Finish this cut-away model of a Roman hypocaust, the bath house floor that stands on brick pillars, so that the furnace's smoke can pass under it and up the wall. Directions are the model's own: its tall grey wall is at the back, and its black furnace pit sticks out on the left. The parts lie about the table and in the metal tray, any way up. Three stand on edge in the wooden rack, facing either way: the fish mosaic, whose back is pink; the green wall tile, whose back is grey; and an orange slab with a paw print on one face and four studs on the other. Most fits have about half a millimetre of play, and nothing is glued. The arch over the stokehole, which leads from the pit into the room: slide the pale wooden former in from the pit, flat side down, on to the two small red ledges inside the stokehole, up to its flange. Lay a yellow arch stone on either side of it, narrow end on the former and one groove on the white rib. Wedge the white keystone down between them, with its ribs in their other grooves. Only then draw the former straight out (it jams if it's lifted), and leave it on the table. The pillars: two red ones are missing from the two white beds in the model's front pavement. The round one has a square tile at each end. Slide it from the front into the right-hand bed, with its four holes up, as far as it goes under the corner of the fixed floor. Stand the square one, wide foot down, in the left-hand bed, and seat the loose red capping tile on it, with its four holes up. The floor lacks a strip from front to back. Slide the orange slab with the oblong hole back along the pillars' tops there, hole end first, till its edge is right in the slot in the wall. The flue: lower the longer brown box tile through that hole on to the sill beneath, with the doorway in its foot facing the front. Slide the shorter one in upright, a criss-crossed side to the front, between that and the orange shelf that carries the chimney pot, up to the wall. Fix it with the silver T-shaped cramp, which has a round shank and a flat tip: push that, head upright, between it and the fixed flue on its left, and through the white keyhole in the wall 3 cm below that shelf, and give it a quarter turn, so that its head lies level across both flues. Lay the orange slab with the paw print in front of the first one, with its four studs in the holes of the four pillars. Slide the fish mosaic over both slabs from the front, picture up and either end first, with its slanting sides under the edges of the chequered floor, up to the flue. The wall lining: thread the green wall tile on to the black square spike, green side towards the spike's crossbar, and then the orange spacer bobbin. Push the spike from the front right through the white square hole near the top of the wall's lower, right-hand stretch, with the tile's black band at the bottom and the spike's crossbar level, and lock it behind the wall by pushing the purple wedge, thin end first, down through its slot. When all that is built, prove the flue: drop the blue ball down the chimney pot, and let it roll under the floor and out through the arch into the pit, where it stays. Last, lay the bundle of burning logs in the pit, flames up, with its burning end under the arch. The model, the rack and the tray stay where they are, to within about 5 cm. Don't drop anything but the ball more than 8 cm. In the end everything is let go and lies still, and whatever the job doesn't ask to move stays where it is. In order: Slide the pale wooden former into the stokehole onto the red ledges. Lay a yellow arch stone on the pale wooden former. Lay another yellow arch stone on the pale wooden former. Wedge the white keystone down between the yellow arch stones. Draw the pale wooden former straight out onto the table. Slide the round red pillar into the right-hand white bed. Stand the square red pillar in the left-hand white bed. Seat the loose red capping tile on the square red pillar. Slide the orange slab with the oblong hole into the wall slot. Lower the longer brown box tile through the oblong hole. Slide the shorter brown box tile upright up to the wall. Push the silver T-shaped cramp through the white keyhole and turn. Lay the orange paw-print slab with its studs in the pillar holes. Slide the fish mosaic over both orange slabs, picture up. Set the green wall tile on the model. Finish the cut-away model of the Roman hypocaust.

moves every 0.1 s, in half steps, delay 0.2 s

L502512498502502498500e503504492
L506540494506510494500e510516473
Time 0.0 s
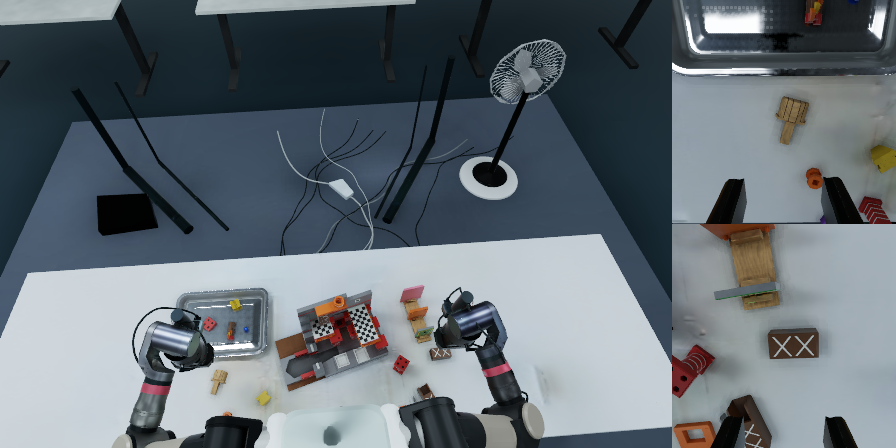C555 R587813356495600506600504508048e605767291 L391808340499600505600501507048e384765275

L509574485511516493500e520530447
L510600471515520491500e531536424
L507610456517522493500e539534406
L500604444516520499500e543526403
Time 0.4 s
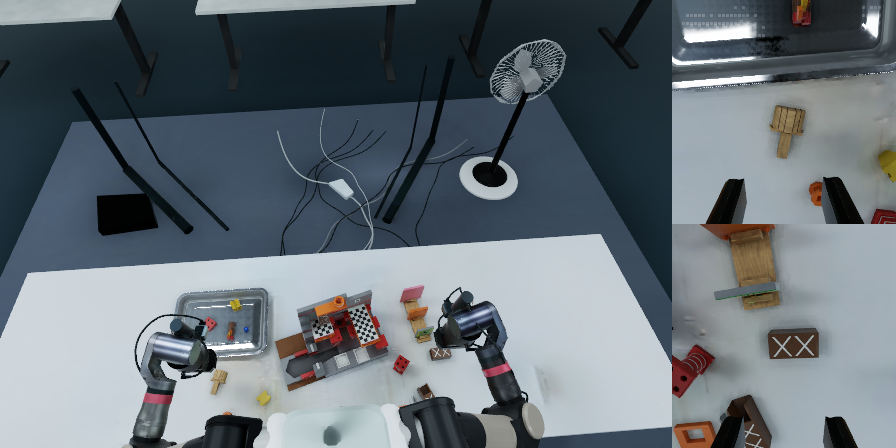C555 R587813356495600506600504508048e605767291 L393820339504599513600496495048e387768267

L494588439516518503500e545516407
L494568443512512505500e539508423
L493540459508506505500e526502450
L497516482e512500479
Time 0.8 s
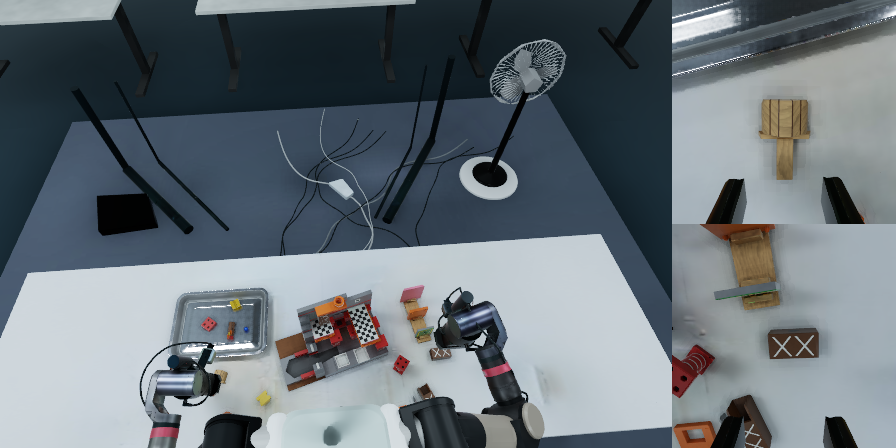C555 R587813356495600506600504508048e605767291 L392838329506597524598499481048e394773251

L498504494
hold
hold
hold
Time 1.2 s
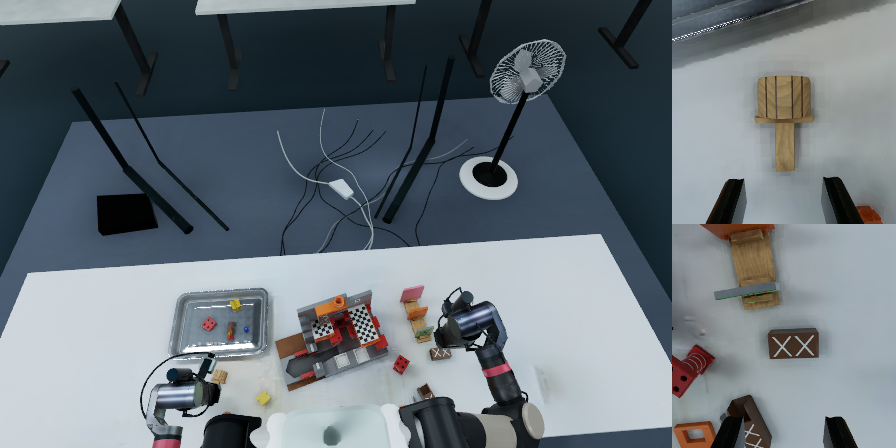C555 R587813356495600506600504508048e605767291 L392840326505597526598500480048e397773247

L500506504500500500485
L502514506500500500485
L504520506500500500491
L504518504
L504518506
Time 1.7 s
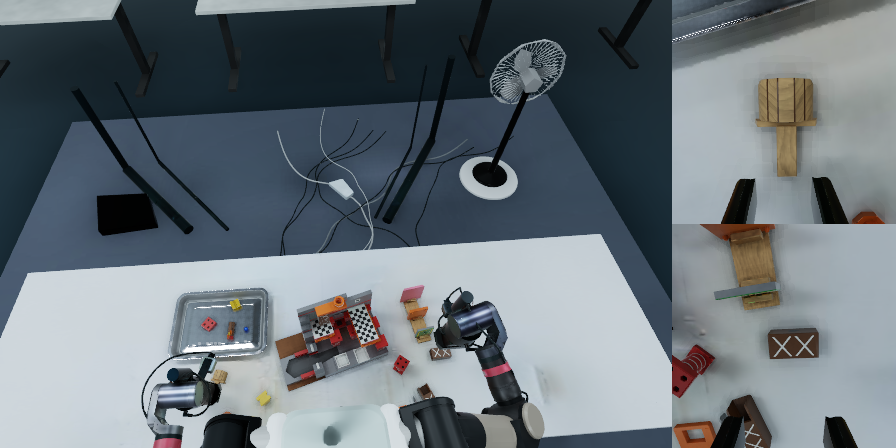C555 R587813356495600506600504508048e605767291 L392842327505597526598500480034e397774247

L504520506
L504520506
L504518504
L502518506
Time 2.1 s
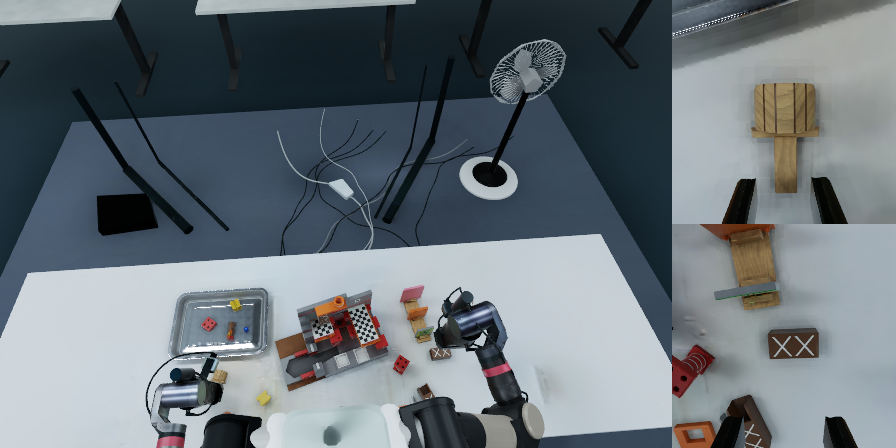C555 R587813356495600506600504508048e605767291 L393846328505597526598500480034e398775249

L502520506
L502520506
L504518504
L502510502498502500466
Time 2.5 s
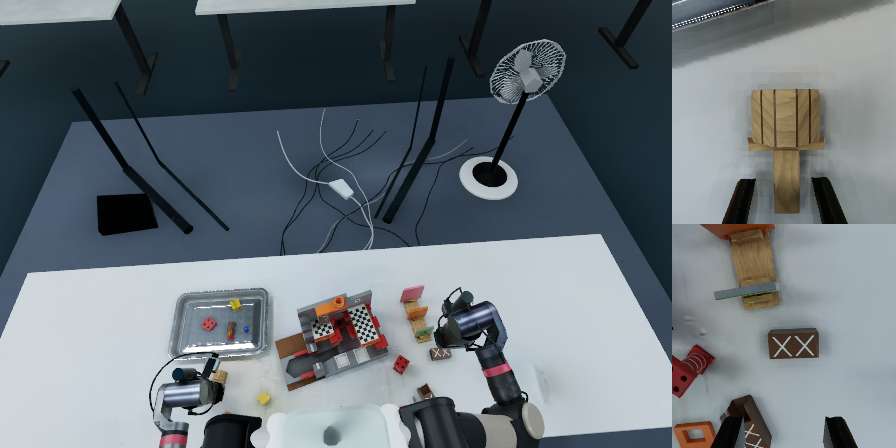C555 R587813356495600506600504508048e605767291 L393850329505596526598500480034e399776250

L502504500498502500466
L500500500500500500480
L500500500500500500485
L500500500500500500485
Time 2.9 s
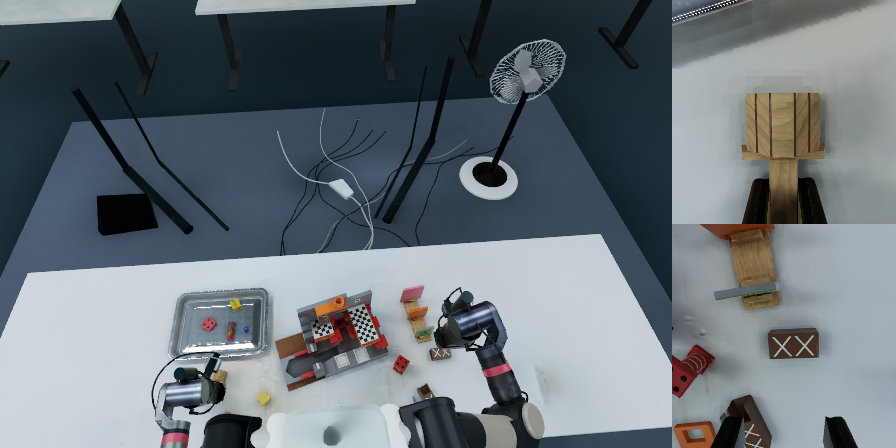C555 R587813356495600506600504508048e605767291 L393851330505597525598500479016e399777251

L500500500500500500485
L500492500
L500484500
L500480500
L500480500
L498480500
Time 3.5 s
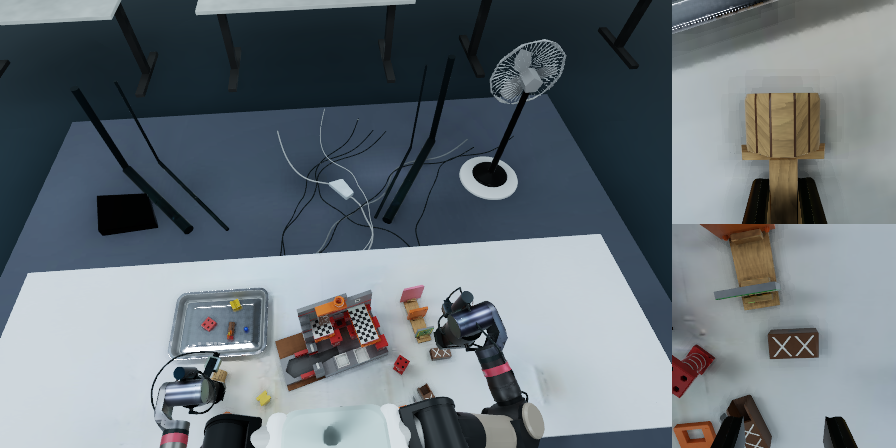C555 R587813356495600506600504508048e605767291 L393848330505597525598500479016e399776251

L498480500
L498480500
L500482500
L498490500
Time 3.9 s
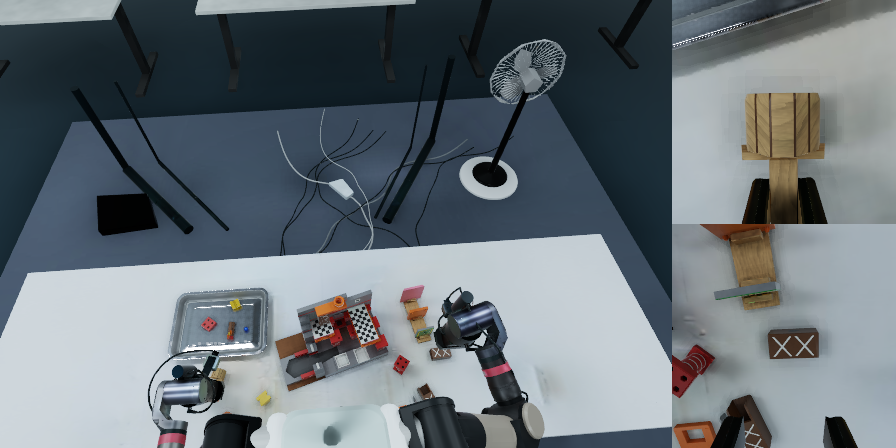C555 R587813356495600506600504508048e605767291 L393845330505597525598500479016e398775250

hold
hold
hold
L500466500
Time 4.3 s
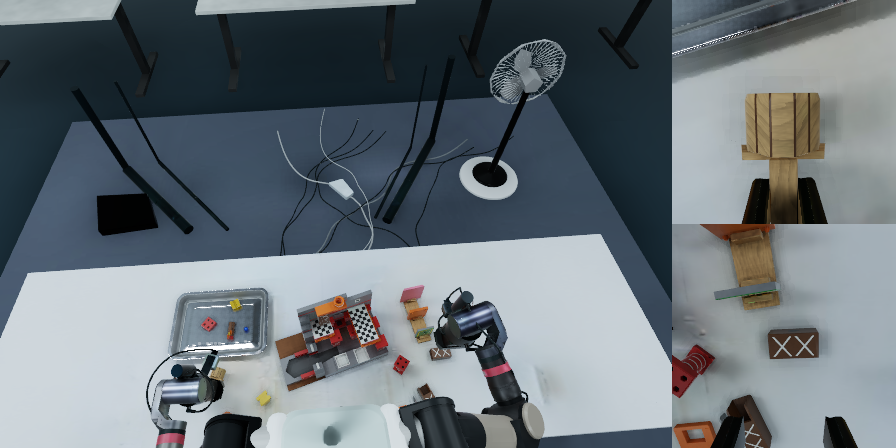C555 R587813356495600506600504508048e605767291 L393843330505597525598500479016e397774250

L500430500
L498412504
L498414500
L498450500
L498484502
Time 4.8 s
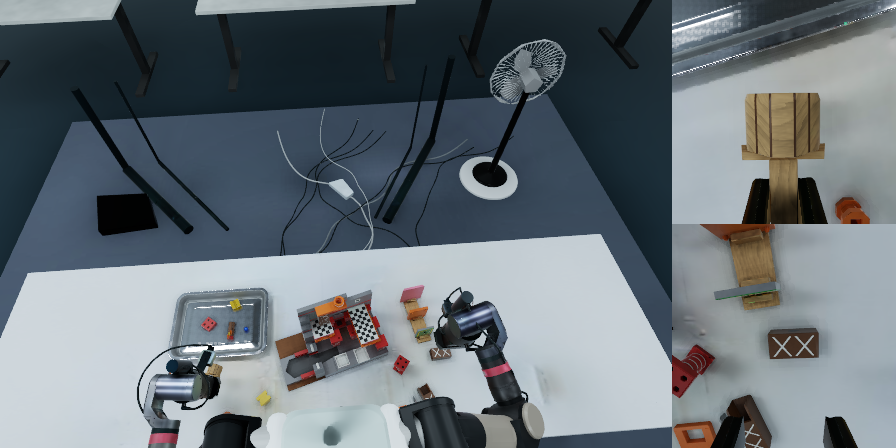C555 R587813356495600506600504508048e605767291 L393828329505597525598500480016e394771249

hold
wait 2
L508502505500502498490e500502504
L529508516500510496490e499506516
L556518530500520494490e500514532
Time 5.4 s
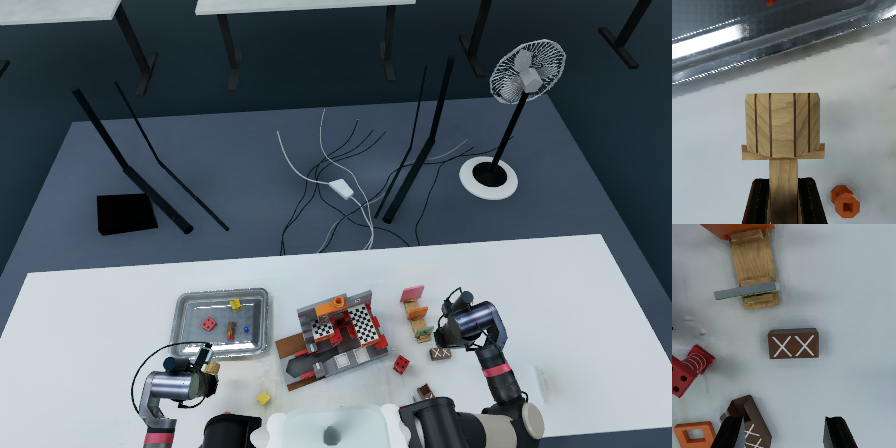C555 R587813356495600506600504508048e605767291 L393826330505597525598500479016e392770251

L583524544503530492490e501518546
L605526549503538492490e500520558
L621526551503544492490e501520570
L629524547502548494490e505518577
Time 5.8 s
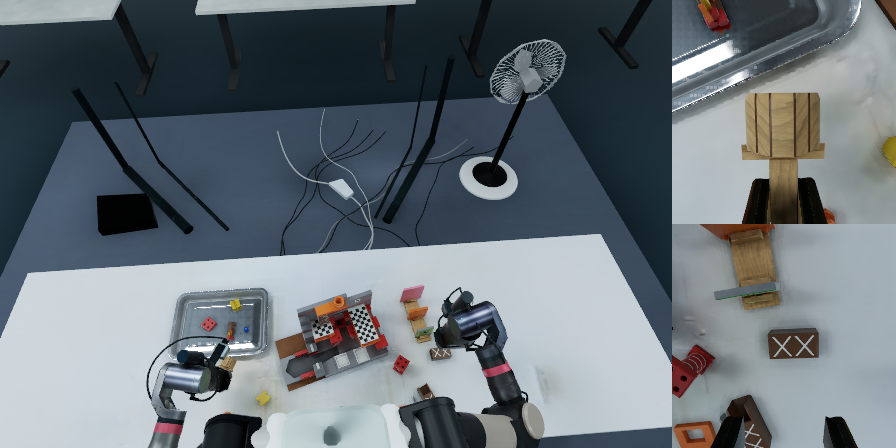C555 R587813356495600506600504508048e605767291 L409830337515596524592495460016e393773258

L630522539504552496490e506514581
L624520529504554498490e506508581
L613520518504552502490e508502581
L599520511504550506490e509498577
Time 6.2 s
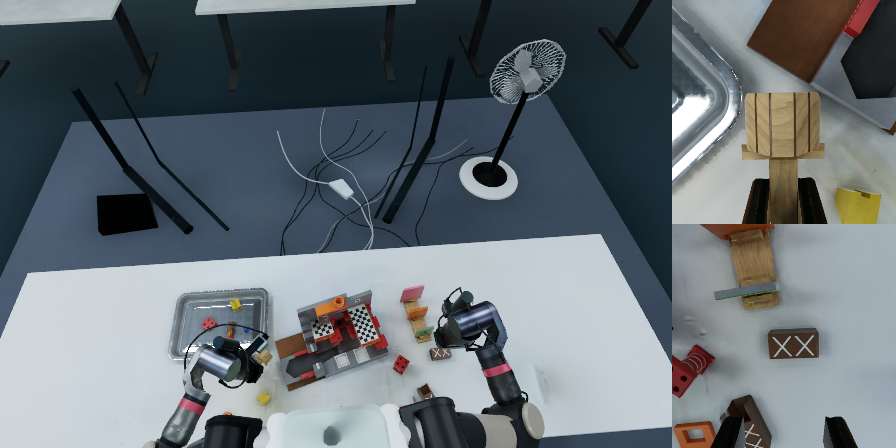C555 R587813356495600506600504508048e605767291 L435835345526595518571494430016e394776274

L582518502504546506490e509494571
L564516498504542506490e508492559
L546516497503534508490e509492549
L530512498503524508490e507492539
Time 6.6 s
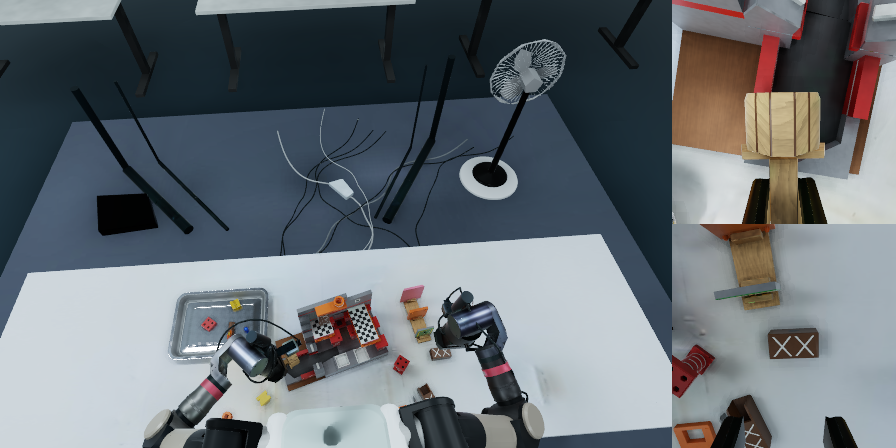C555 R587813356495600506600504508048e605767291 L453839345527596511545498411016e395775287

L516508499502514504490e502494522
L506504500500506502490e501498510
hold
hold
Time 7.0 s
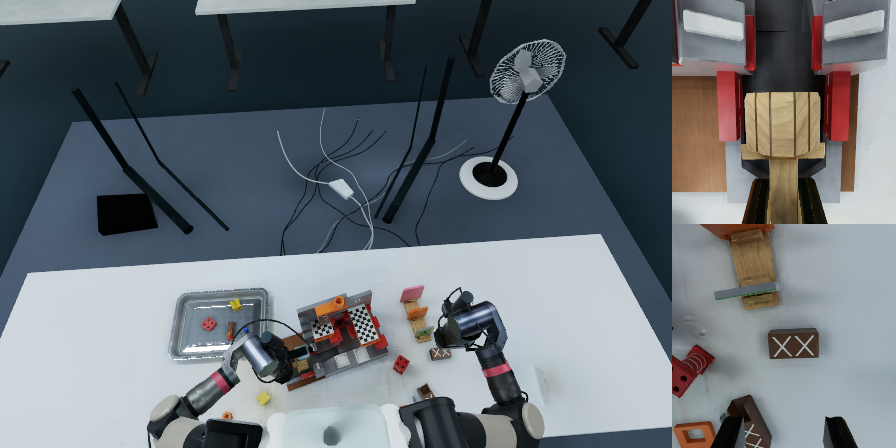C555 R587813356495600506600504508048e605767291 L457841345525596509535500406016e396774293

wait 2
L502500502
L504500502
L506500500
L506500500
L504498502
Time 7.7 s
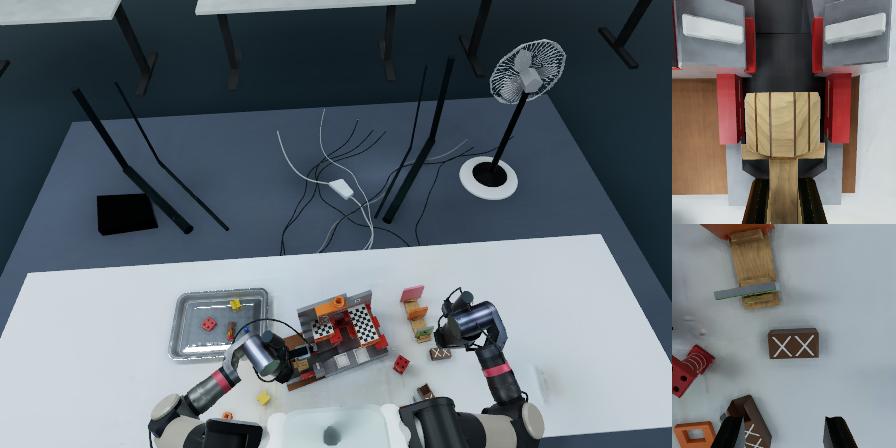C555 R587813356495600506600504508048e605767291 L457841345525596509534500406016e397774293

L504498502
L504500502
L504500502
L504500502
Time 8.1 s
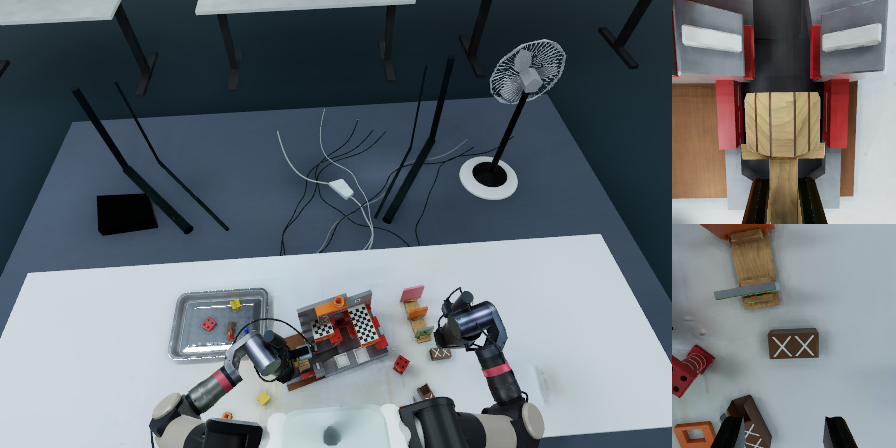C555 R587813356495600506600504508048e605767291 L458841345525596509534500406016e397774294

L504500502
L504500502
L504500502
L504500502
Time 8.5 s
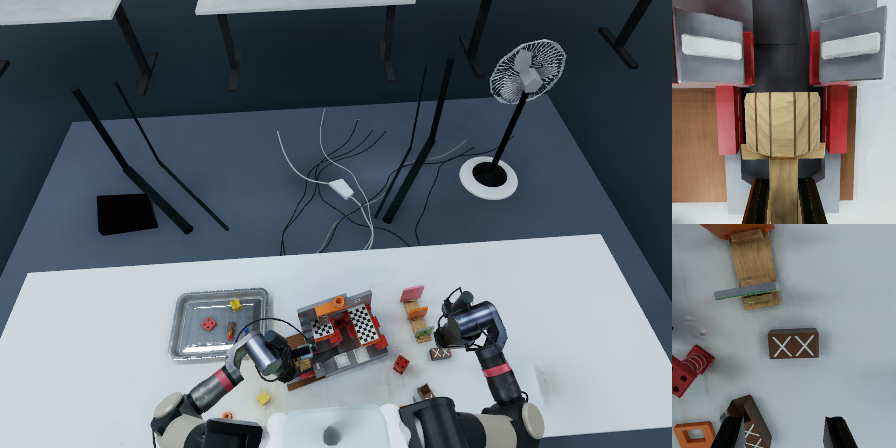C555 R587813356495600506600504508048e605767291 L459841345525596509534500406016e398775294

hold
L504500502
L504500502
L506500502
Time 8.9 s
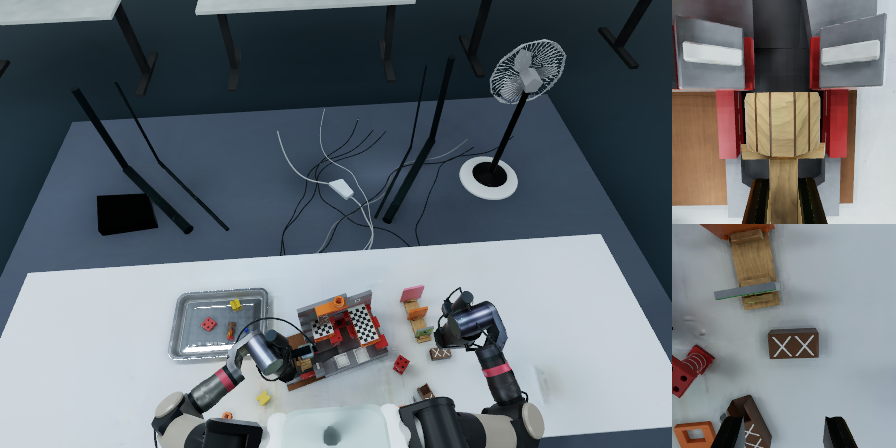C555 R587813356495600506600504508048e605767291 L460841346525596509534500406016e398775295

L504502502
L504500502
L504500502
L506500502
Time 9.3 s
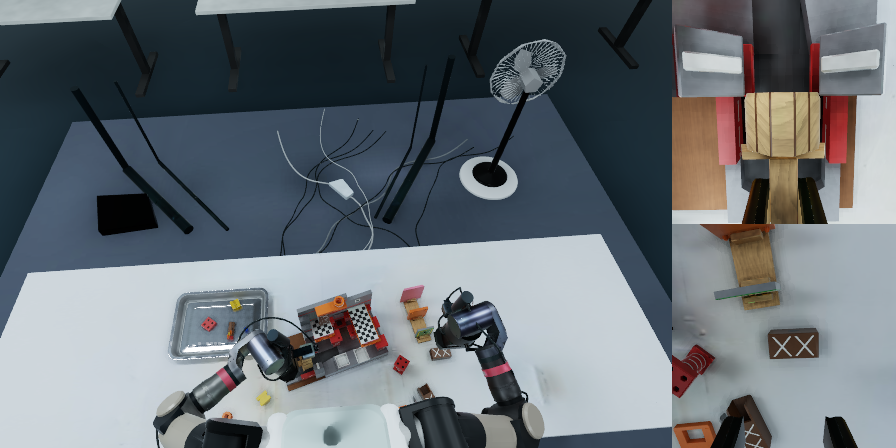C555 R587813356495600506600504508048e605767291 L461841346525596509534500406016e399775295

L506500502
L504500502
L504500502
L506500502
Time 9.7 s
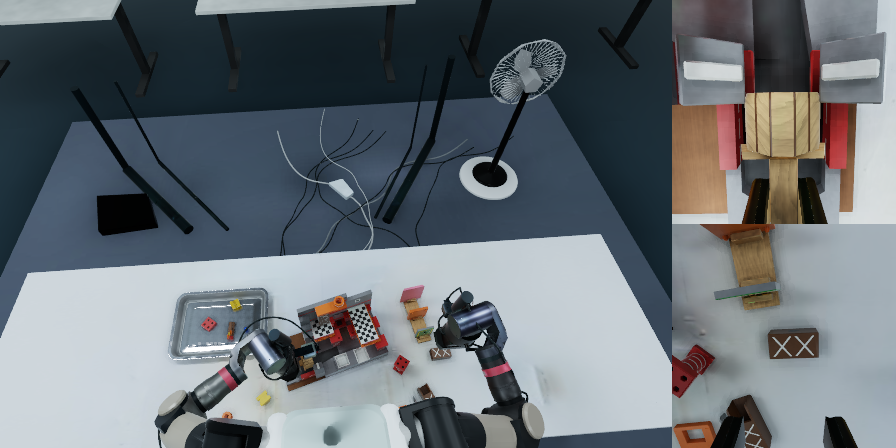C555 R587813356495600506600504508048e605767291 L462841346525596509534500406016e400776296

L506500502
L504500502
L504502502
L506502502
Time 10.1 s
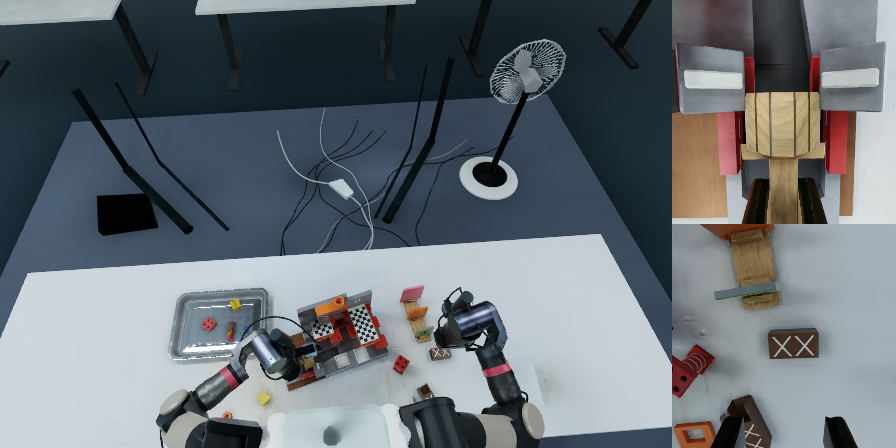C555 R587813356495600506600504508048e605767291 L463841347525596509534500406016e401776296

L506500502
L504500502
L504500502
L504500502
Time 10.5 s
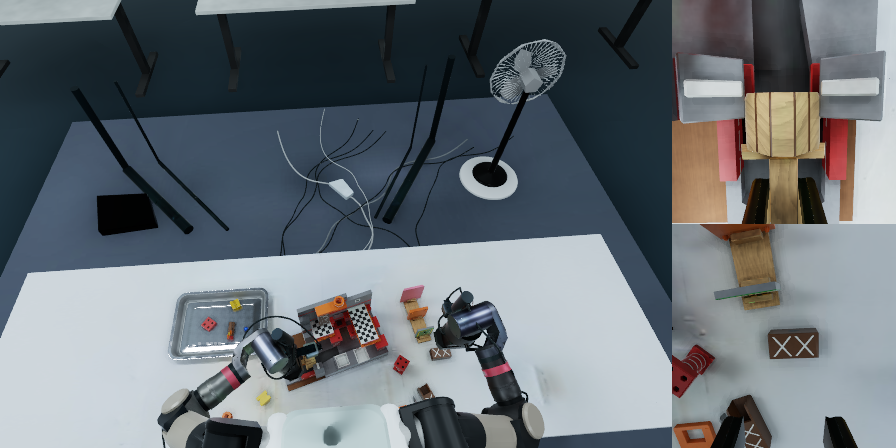C555 R587813356495600506600504508048e605767291 L464841347525596509534500406016e401776297

L504500502
L504500502
L506500502
L506500502
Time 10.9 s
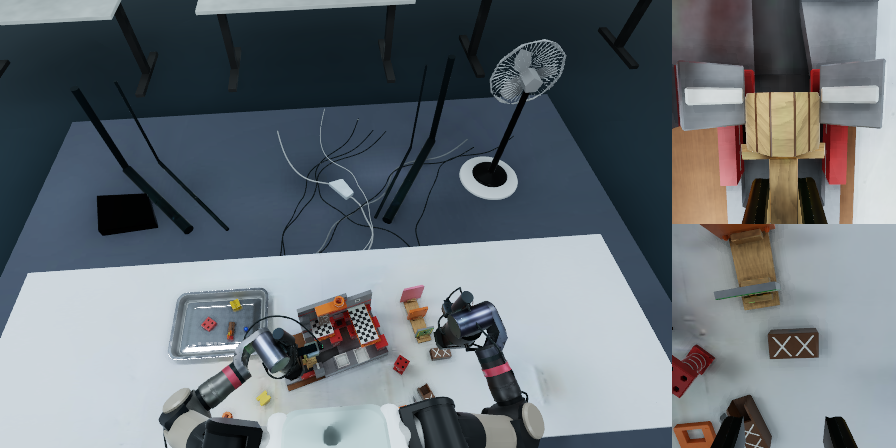C555 R587813356495600506600504508048e605767291 L465841347525596509534500406016e402777297

L504500502
hold
L502500502
L504500502
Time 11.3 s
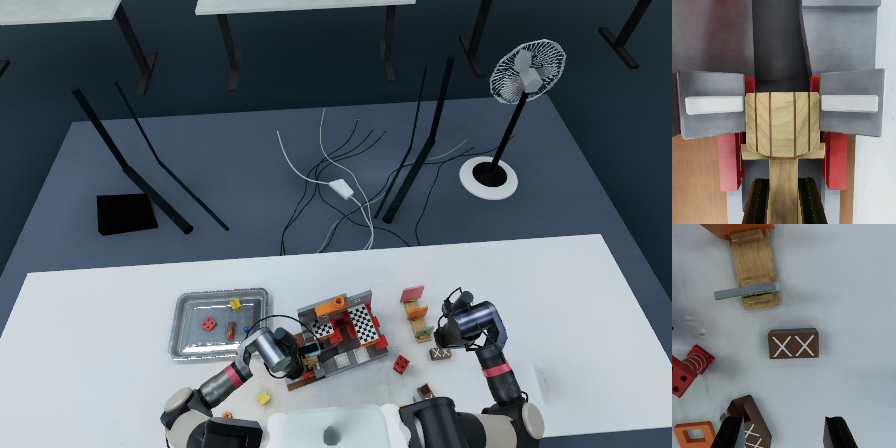C555 R587813356495600506600504508048e605767291 L465841348525596509534500406016e403777298

L506500502
L506500502
L504500502
L504500502
L504500502
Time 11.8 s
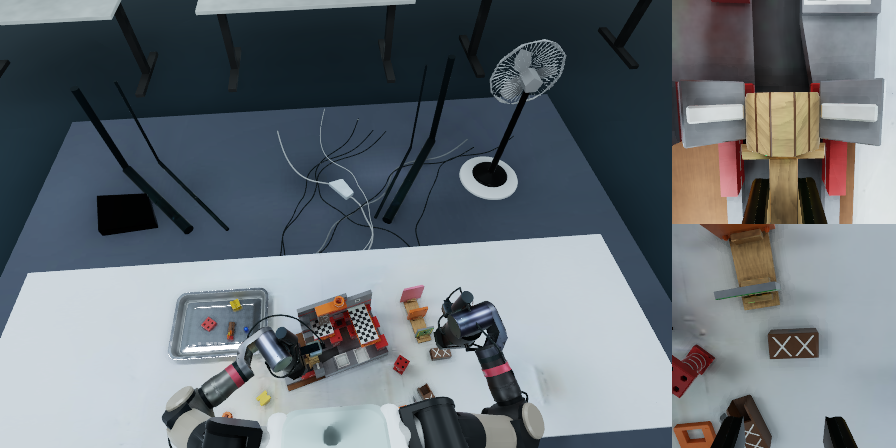C555 R587813356495600506600504508048e605767291 L467841348525596509534500406016e403777298

L506500502
L506500502
L506500502
L504500502
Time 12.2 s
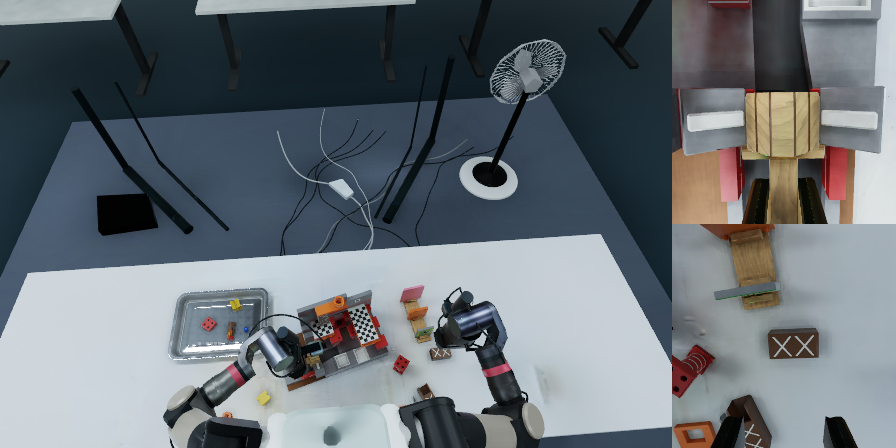C555 R587813356495600506600504508048e605767291 L468841348525596509534500406016e404777299

L504500502
L504500502
L504500502
L500500500
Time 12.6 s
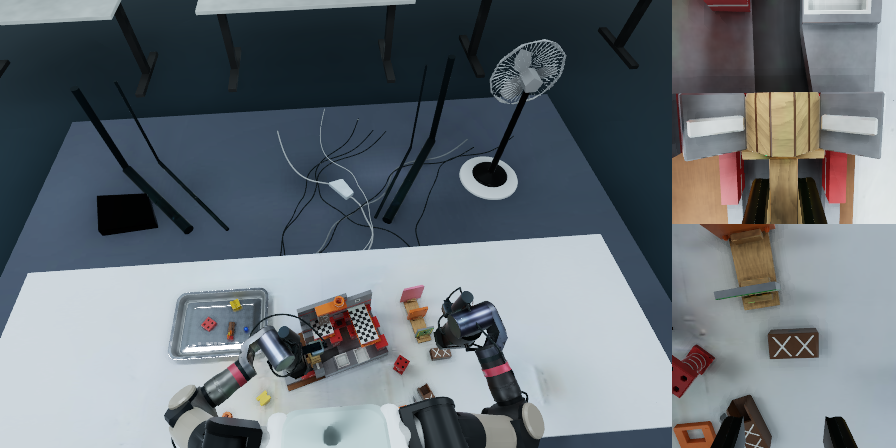C555 R587813356495600506600504508048e605767291 L468841349525597509534500406016e405778299

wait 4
L500500500500500500514
L500500500500500500508
L500500500500500500506
hold
hold
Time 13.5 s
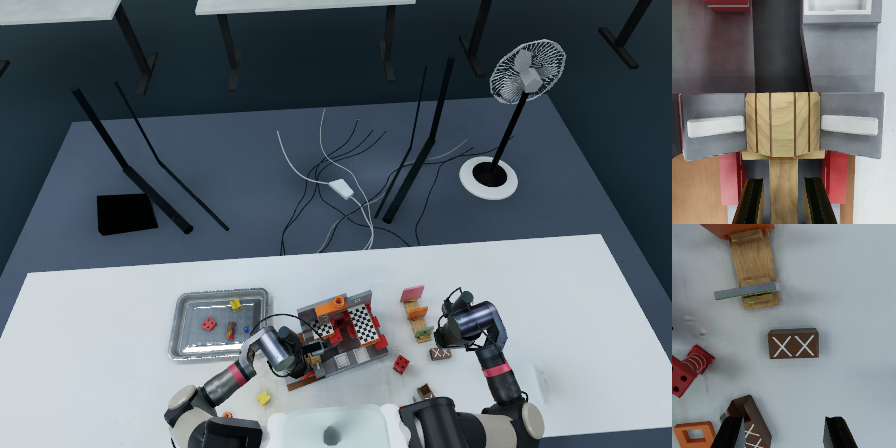C555 R587813356495600506600504508048e605767291 L468841349525596509534500406024e404777299

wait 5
L492466497
L482430493
L478412498
L478414498
L478414496
